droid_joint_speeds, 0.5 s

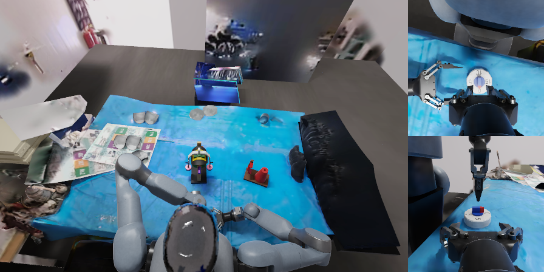R joints -27 27 -50 100 35 24 -45, 229 -46 28, -18 92 -35, 98 19 0, 98. L joints -36 -69 82 -128 -1 29 69, 215 7 86, 0 0 -100, -20 98 0, 34. Camera -56 -20 1242, 62 1 -79, 6 -100 3

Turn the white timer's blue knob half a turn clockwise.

[0.00, 0.10, -0.02, 0.01, -0.04, -0.08, 0.04, 0.05, 0.07, -0.02, 0.07, 0.03, 0.05, 0.07, -0.06, 0.67]
